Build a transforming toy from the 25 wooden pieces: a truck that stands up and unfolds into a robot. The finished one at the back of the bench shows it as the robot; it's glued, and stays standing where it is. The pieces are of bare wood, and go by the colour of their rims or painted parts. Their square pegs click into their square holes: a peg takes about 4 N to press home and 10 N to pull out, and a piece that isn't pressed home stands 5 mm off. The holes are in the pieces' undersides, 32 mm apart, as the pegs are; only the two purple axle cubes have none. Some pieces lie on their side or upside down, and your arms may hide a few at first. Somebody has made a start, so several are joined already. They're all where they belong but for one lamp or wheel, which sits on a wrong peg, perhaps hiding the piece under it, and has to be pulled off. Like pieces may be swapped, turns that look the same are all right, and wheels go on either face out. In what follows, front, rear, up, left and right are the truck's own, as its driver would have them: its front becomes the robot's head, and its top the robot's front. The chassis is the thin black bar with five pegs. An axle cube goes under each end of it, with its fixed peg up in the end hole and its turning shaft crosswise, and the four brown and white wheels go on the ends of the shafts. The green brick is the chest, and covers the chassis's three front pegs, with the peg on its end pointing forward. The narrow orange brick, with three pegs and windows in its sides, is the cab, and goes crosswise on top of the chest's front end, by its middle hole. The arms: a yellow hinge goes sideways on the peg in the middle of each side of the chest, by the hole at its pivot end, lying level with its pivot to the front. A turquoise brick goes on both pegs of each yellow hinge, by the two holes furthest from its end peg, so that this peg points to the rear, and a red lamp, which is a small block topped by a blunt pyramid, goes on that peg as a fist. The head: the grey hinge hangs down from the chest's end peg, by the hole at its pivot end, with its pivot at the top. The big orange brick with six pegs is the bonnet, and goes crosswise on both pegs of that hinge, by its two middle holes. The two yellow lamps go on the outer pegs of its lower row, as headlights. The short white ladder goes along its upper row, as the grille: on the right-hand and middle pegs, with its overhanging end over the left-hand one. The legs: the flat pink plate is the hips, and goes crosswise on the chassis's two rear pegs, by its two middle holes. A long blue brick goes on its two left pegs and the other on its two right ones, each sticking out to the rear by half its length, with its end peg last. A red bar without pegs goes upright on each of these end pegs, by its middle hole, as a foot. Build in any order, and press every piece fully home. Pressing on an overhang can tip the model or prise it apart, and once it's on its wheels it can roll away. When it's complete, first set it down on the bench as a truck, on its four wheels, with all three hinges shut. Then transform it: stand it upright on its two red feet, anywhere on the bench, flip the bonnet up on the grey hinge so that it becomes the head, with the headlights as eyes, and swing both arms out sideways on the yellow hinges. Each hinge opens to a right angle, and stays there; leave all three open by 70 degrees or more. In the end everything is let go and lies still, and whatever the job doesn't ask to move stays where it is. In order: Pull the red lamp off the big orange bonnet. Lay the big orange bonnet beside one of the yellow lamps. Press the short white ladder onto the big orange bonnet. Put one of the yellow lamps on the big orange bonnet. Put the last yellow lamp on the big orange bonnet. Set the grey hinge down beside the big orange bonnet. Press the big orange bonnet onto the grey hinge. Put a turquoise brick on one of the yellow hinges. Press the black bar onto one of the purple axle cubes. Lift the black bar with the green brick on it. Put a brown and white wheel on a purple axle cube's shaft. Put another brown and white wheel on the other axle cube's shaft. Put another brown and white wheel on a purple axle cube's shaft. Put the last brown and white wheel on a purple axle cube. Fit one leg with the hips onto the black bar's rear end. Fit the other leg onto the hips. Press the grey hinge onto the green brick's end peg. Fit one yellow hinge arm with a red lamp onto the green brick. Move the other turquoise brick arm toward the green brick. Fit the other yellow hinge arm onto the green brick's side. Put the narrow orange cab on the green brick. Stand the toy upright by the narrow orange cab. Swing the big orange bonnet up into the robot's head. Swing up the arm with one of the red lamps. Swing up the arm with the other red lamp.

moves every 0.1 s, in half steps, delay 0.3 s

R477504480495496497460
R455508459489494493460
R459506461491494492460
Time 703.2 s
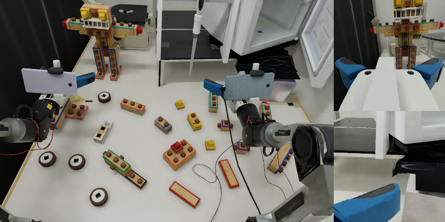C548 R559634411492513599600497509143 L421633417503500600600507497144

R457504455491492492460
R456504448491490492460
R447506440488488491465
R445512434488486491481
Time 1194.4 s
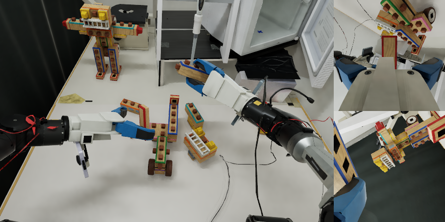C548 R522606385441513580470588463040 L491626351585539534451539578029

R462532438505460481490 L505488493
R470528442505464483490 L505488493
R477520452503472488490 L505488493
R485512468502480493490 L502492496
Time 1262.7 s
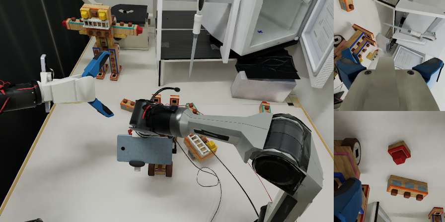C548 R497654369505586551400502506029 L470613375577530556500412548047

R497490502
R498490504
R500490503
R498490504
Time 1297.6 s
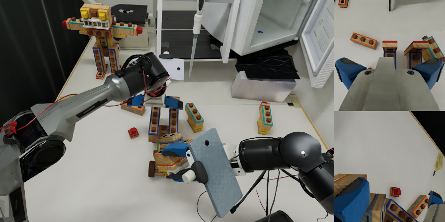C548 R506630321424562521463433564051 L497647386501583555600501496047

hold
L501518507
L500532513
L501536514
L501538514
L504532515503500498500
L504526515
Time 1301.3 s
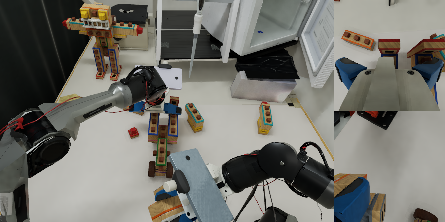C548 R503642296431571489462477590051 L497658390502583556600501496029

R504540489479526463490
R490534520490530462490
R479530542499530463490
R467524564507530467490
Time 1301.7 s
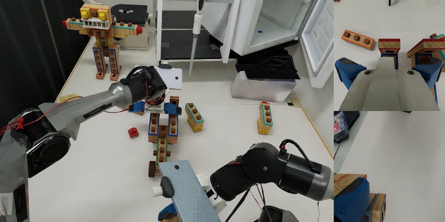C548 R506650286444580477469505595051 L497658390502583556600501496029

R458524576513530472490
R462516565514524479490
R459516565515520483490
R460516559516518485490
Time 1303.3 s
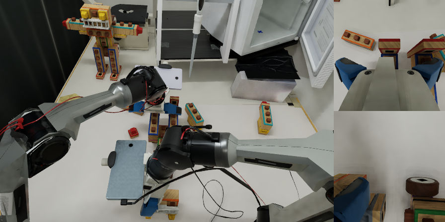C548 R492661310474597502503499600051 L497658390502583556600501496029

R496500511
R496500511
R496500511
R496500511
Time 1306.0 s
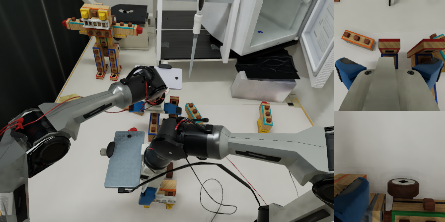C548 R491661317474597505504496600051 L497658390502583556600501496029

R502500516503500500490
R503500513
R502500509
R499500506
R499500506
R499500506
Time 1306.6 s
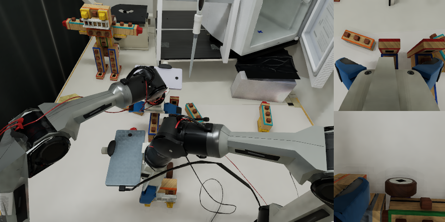C548 R491661318475597505504496600051 L497658390502583556600501496029

R499500506
R501500504
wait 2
R502498522506498501490 L503508485496500501490
R501494540510496500490 L504518469491500502490
R501492547513494500490 L506522459488502504490
R502490554516492500490 L509528450485502504490
R500490551516494500490 L510526451485502504490
R498488550516494500490 L512528450485502504490
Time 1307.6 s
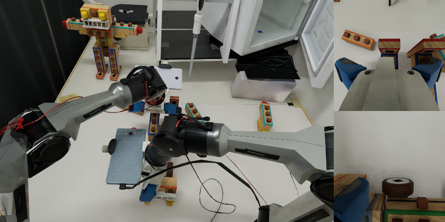C548 R491661319474596506505495600051 L497658390502583556600501496029

R498488550516494500490 L510526451485502504490
R500488548516494500490 L510526451485502504490
R499492534511496501490 L509520463490502503490
R499494524508498501490 L506516472491502502490
R498496517506498501490 L504512479494500502490
R500496513503498500490 L505510483496500501490
R499498508 L503508488
R500498503503500500490 L504506489497500500490
R498498497500500500490 L502504493
R498500491 L502502496500500500490
R499500488497500500490 L500500500
R500500490
R501500492
R501500492
R499500493
R499500493
R499500493
R499500493
R501500494
R501500494
R501500494
R501500494
R501500494
R502500496
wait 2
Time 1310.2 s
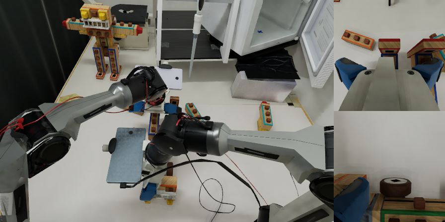C548 R491661320474596506504495600051 L497658390502583556600501496029

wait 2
R501500502500500500531 L500500500500500500519
R502500506500500500531 L498500501500500500519
R501500507500500500525 L499478498500500500515
R501500512503500500506 L499452496
R503500513 L498428494502498493500
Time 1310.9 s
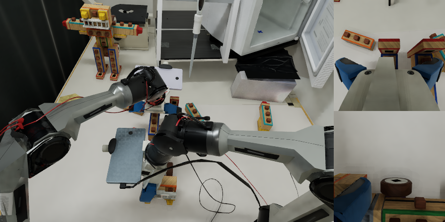C548 R491661319474596505504495600066 L497658390501583556600501496039

R503500513 L497414492501496489500
R503500513 L495418491502494486500
R505478516503502500500 L482398494504490476500
R506454518502504503500 L472382494507486469500
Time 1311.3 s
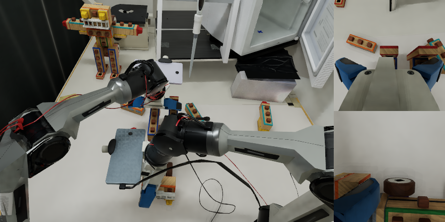C548 R491661318474596505504496600081 L497652391501582557600500497047

R504446538505512509500 L469380493508484465500
R503448556507518515500 L469388493508484465500
R499456567506524518500 L471402492507486467500
R500458574508526519500 L473408488507486467500
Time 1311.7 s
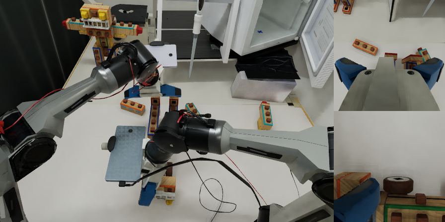C548 R491657319473596506506496600081 L495636390508580559599489502047

R495458578509526521500 L473408488507486467500
R492458580510526523500 L474412487507486467500
R496454585511526524500 L476416489507486467500
R501452588513528526500 L476418489507484467500
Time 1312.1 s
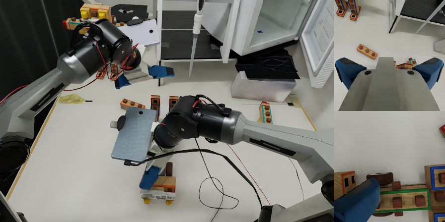C548 R493651329468594512518494598081 L489620390515575564596473510047

R501454583513526526500 L479424489505484468500
R506452582514526524500 L479430493505484468500
R511452583516528523500 L481434495504482466500
R516454582515526522500 L483436495504482466500
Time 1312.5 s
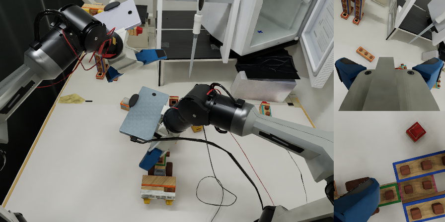C548 R493645341460589521533492594081 L484608389520570568589458517047

R521452582515526522500 L487442500502482468500
R529452582516526520500 L491446505502482468500
R530450581516526520500 L492450506502482468500
R535448580518526519500 L493458508500480467500
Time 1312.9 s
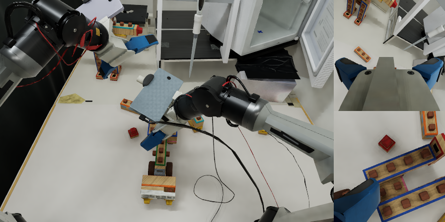C548 R495639353454583533547491588081 L480601389522567571581446525047

R539450576518526519500 L496462511500480467500
R542446576518526519500 L497464512498480468500
R528462555514518514500 L502470509501486476500
R532462551513518513500 L505480509497486477500
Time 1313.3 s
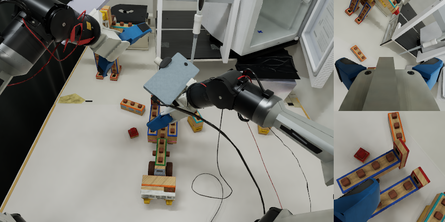C548 R501632364453575546560490579081 L477597391523565573570437534047

R540456555516522513500 L506494511494486477500
R551448564518526516500 L506500513492482473500
R538456552516520513500 L506502511493488478500
R546462553516520510500 L510516510490488477500
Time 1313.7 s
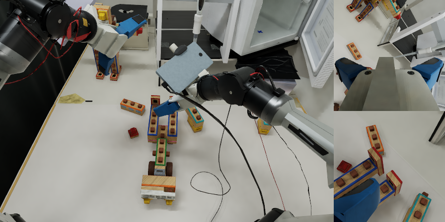C548 R506626373453569555569489572081 L476594392523564574559431542047

R555466556517522512500 L513530507487488477500
R566462565520526512500 L515540509483486475500
R547470547516518510500 L513530507488490481500
R550484544515520509500 L515536503485492481500
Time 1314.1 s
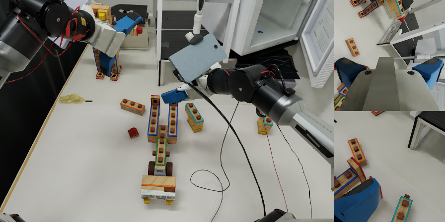C548 R513620380456562565577490563081 L475596394523565572548428550047

R558498548516522510500 L517544502484490480500
R572506556517526509500 L516556500479488476500
R567526549516524508500 L516564498477488477500
R557542537513520507500 L516566495477488477500
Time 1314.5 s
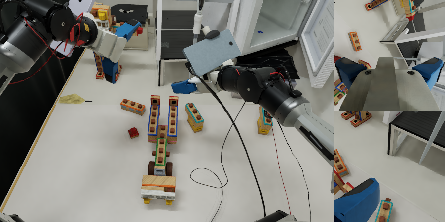C548 R521618387461556573584490553081 L476603394524569568539429559047

R551558529511518504500 L518566494477488477500
R536542523507512502500 L518544496484492482500
R526548513505508503500 L516542495484492482500
R519562505504506502500 L514546492482490481500
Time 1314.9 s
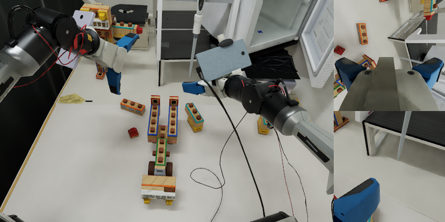C548 R530624393468550580591492541081 L477614393526576560528435570047

R520578500 L513556490478488479500
R517560502 L512542493484490482500
R515556493501502502500 L511540491484488482500
R512558486501502504500 L510544490482486481500
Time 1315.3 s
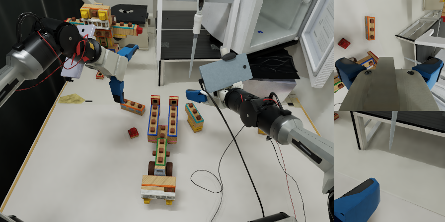C548 R534634393471549582593493537081 L477622392529580553521441578047

R511572479 L510552487480484480500
R508556484 L510538490485488484500
R505552478501500504500 L510540490484486482500
R506552472501500507500 L507548487480484480500
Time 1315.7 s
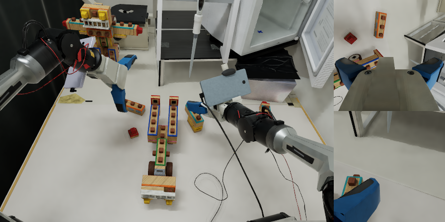C548 R536645390471550582593495536081 L478631389531583546512448585047

R505552471499500508500 L507548487480482480500
R502534480 L506558482476478479500
R501512494 L504564479471474477500
L501570476467470475500
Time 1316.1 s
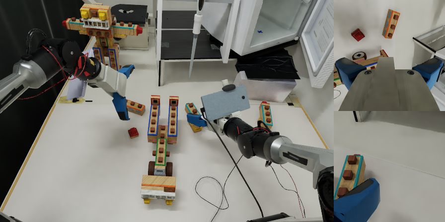C548 R537655385470551581594499535081 L478638387534585540503457590047

R501500504 L500568474467470475500
L504544482478478482500
R502502503 L503536485481478482500
L502534486482478484500
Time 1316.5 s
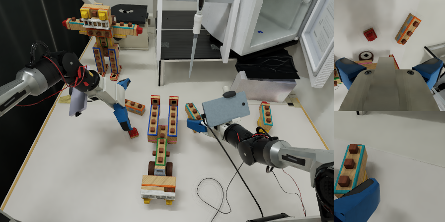C548 R537657383469551580593500535081 L477649382538587530487473595047

L500536484482478484500
L503526490486482488500
L504520492489484489500
L502518493490484490500
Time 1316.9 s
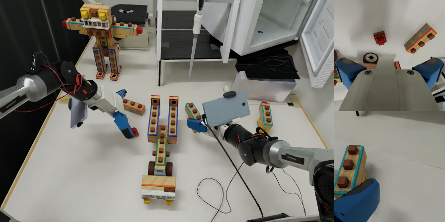C548 R537657383469550581593500536081 L476656379542588524476485596047

L499518493490484490500
L501516494490486490500
L501514494491486492500
L502516493491488492500
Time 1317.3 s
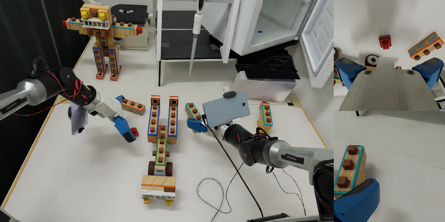C548 R537658383469550581593500536081 L476660377543588521469492595047

L502518493491486492500
L502512496494490492500
L503506498496492495500
L503502500498494497500
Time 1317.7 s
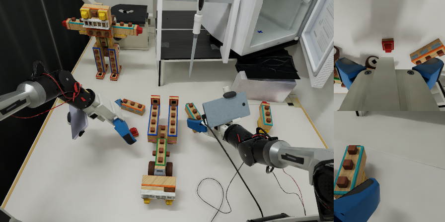C548 R537658383469550581593500536081 L475663376545587519464498593047

L504502502498494497500
L504502502
L504500502
hold
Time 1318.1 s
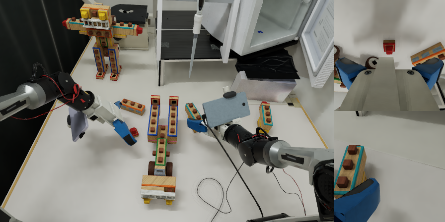C548 R537658383469550581593500536081 L475664375545587519462500592047

hold
hold
hold
hold
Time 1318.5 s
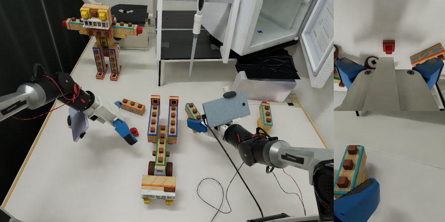C548 R537658383469550581593500536081 L475664375546587519460501592047

hold
R495516509502500499472 L506518501502500499506
R491530517502500499472 L510532503502502499506
R492528519503500500486 L512534503
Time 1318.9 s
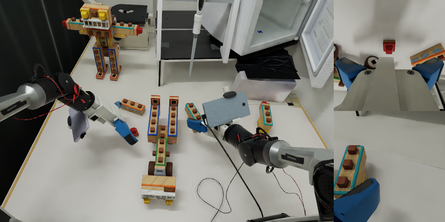C548 R537658383469550581593500536081 L476664375546587519460501591047

R492522519 L511532504
R491518517 L509528505
R492516516 L508524504
R494510515 L507520502
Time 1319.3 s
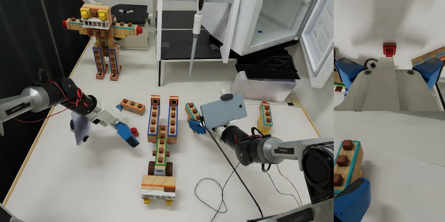C548 R536662385469551581593499536054 L477668376546586519459502591052

R494506515 L507518502
R492506516 L507518502
R492504519 L506518501
R493500521 L506516501
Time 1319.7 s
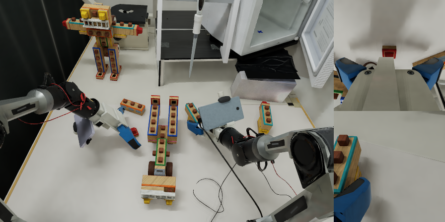C548 R536667387469551581593500536054 L478672376547586520459501591052

R495494517 L504510499
R496490514 L502506499
R497488512 L502504499
R496488511
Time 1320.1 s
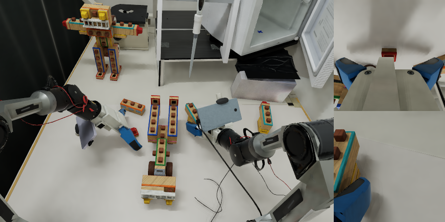C548 R535669388469551580593501536054 L479674377547586520459501591052

R496488511
R496488511
R497490510
R499494506
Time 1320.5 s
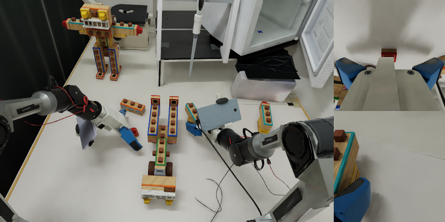C548 R535670388469551580593501536054 L479675377547586520459501591052

R500496503
hold
hold
hold
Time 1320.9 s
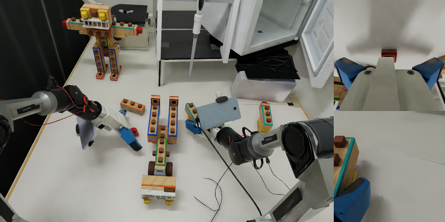C548 R534668389469549581594500535054 L479675377547586520460501592052

hold
R500500500500500500460 L500500500500498500460
R500500500500500500460 L500500500500498500460
R500500500500500500461 L500500500500500500462
R502500499500500500472 L500498500500500500472
R500500500500500500472 L500498500500500500472
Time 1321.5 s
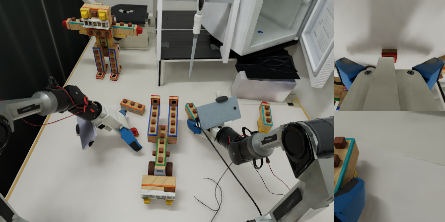C548 R534668390469549581594500535034 L479675377547586519460501592034

R500502500500500500472 L500498500500498500472
hold
hold
L498474501
L498452501
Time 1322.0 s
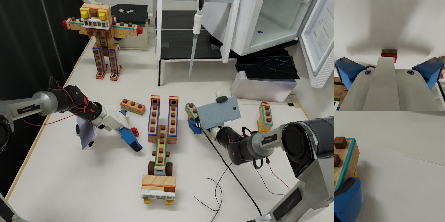C548 R534668390469549581594500535029 L479675377546586519460501592029

L501430502494490492490
L503418500486480486490
L504424499478472479490
L500432500477468477490
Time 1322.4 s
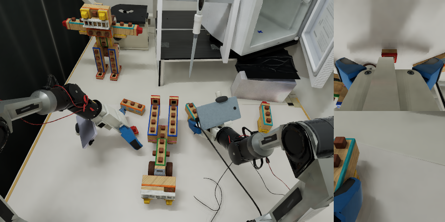C548 R534668390469549581594500535029 L479672377546586520458501591029

L500436500476466476490
L503436500476466473490
L504434499475466471490
L504432499475468471490
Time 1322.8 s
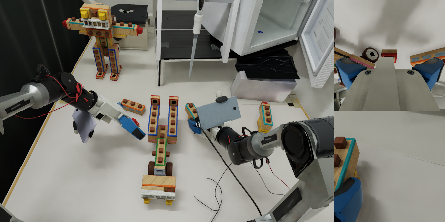C548 R534668390469549581594500535029 L480662377552584518446516582029

R500476500 L506430498473468473490
R500452500 L505430496473470473490
R498426507511492494490 L508434494473472473490
R492406519521484488490 L509436493475472471490
